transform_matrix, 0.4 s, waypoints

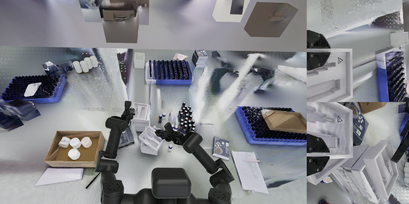R 538 43 202, 46 68 -57, 83 -56 0, 8. L 711 273 243, 82 -5 -58, -6 -100 0, 9. Camera -62 73 1296, 64 2 -77, 7 -100 3
right matrix: 0.328 0.825 0.460 0.538 0.472 -0.565 0.677 0.043 0.818 -0.005 -0.575 0.202; gripper: 0.008
left matrix: 0.575 -0.061 0.816 0.711 -0.037 -0.998 -0.049 0.273 0.817 -0.002 -0.576 0.243; gripper: 0.009

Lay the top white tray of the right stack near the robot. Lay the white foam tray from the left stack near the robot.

right matrix: 0.328 0.825 0.460 0.535 0.472 -0.565 0.677 0.036 0.818 -0.005 -0.575 0.221; gripper: 0.004
left matrix: 0.577 -0.061 0.815 0.704 -0.038 -0.998 -0.048 0.271 0.816 -0.003 -0.578 0.262; gripper: 0.004
